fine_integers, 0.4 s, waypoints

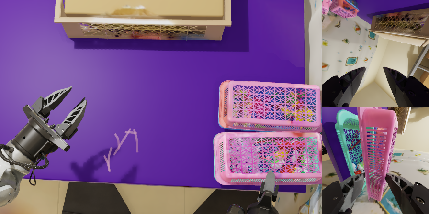R 252 -291 124, 87 -17 -47, 49 6 87, 51. L 357 189 279, 83 -55 6, 54 79 -29, 45. Camera 133 -36 1343, 21 3 -98, 15 -99 0
25162,-29053,12436,15500,14873,7388,5056,35719,18944,27926,2252,15395,-6993,4528

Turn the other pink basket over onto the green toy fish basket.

25020,-29527,11298,15466,14732,7160,3634,35678,18892,27909,2253,15389,-7003,4576
